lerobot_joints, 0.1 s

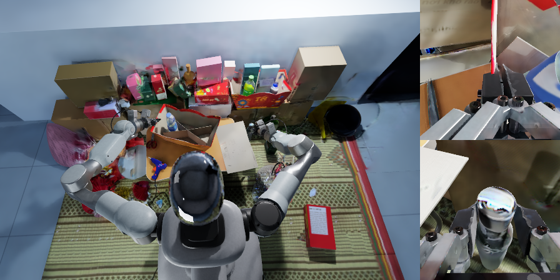R joints -157 -50 62 58 112 23 -18, 677 -323 268, 71 40 -58, 49 -87 0, 32. L joints -15 -31 62 -75 -98 26 8, 675 272 407, 60 -44 -67, -33 -90 29, 3. Camera -105 -35 1599, 46 0 -89, -5 -100 -2
{"right_j1.pos": -157.0, "right_j2.pos": -49.6, "right_j3.pos": 61.6, "right_j4.pos": 57.9, "right_j5.pos": 112.4, "right_j6.pos": 23.0, "right_j7.pos": -18.2, "right_grip.pos": 35, "left_j1.pos": -14.7, "left_j2.pos": -31.3, "left_j3.pos": 62.1, "left_j4.pos": -75.5, "left_j5.pos": -97.5, "left_j6.pos": 26.4, "left_j7.pos": 8.2, "left_grip.pos": 3}

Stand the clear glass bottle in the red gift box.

{"right_j1.pos": -155.7, "right_j2.pos": -49.2, "right_j3.pos": 61.2, "right_j4.pos": 59.1, "right_j5.pos": 112.2, "right_j6.pos": 22.9, "right_j7.pos": -17.5, "right_grip.pos": 0, "left_j1.pos": -14.7, "left_j2.pos": -31.3, "left_j3.pos": 62.1, "left_j4.pos": -75.5, "left_j5.pos": -97.5, "left_j6.pos": 26.4, "left_j7.pos": 8.2, "left_grip.pos": 0}
